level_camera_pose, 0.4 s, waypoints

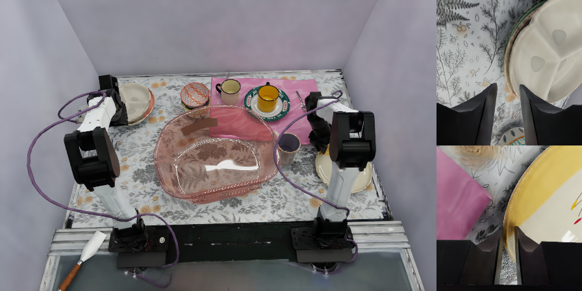R 389 960 550, 49 87 -3, 61 -37 -70, 11. L -395 866 641, -37 87 32, -20 -41 89, 28. Camera 982, -2 86 51, 100 2 0
R597740387549587497561463430011 L401717410463587532480459589028

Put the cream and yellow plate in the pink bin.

R598729387550587497562463431000 L401717410463587532480459589027
